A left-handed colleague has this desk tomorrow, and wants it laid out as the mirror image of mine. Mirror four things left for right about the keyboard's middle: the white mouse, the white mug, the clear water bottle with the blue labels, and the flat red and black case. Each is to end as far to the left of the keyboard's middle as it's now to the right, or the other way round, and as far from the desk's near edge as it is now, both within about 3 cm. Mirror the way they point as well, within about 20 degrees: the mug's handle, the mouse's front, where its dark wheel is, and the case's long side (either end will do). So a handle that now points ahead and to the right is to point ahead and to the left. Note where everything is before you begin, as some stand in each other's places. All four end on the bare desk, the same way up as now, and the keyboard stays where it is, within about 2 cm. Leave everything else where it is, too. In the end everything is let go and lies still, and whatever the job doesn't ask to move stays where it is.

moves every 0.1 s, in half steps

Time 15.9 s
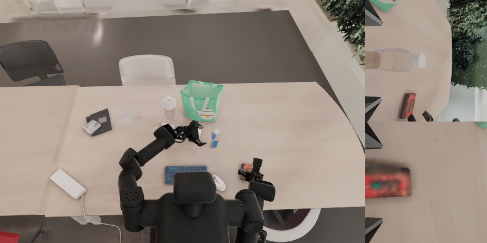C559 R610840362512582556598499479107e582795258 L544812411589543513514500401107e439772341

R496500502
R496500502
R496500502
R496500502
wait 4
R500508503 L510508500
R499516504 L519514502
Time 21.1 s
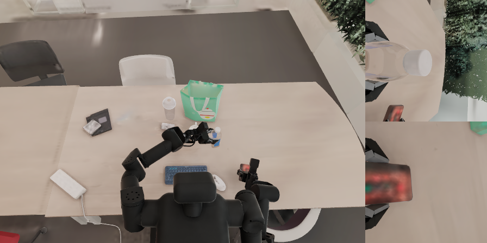C559 R604835359512582556597501478071e588792253 L558801407589538525528498404059e443775339

L495444516499460479490e510560446
L462444531498452480490e508564435
L425450542495444483490e509564425
L382462551494434485490e506562415
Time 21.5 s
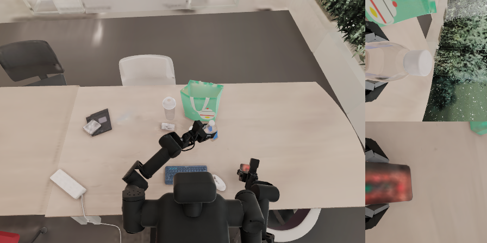C559 R604835359512582556597501478071e588792253 L547791415577529557561492421059e445787326

L340480549493428489490e505558407
L305502539490426497490e505552401
L280518521490424502490e505544401
L265530499488424508490e502536402
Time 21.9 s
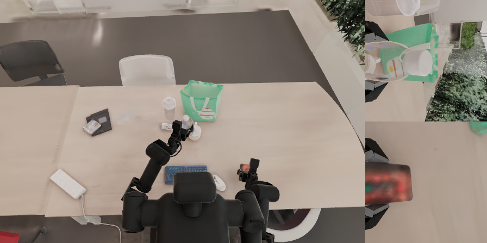C559 R604835359512582556597501478071e588792253 L505792422536533587593489465059e445797307

L271538473486430512490e503526407
L292534456487440513490e502518417
L322532450489450514490e501512429
L367524452491462511490e500508446
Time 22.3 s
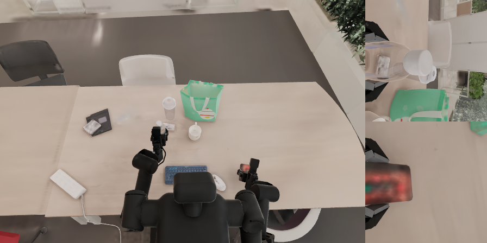C559 R604835359512582556597501478071e588792253 L465799414496543590600498506059e445801292

L424512467495478506490e501504467
L470504486497490503490e501502486
L494500498
hold
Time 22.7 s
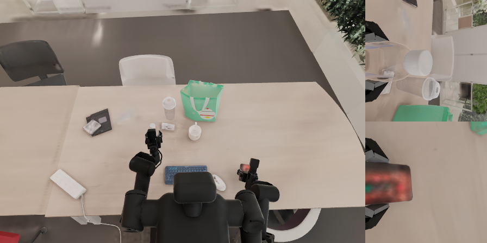C559 R604835359512582556597501478071e588792253 L458800411488544589599501513059e445801289

L504498501
L504498501
hold
hold
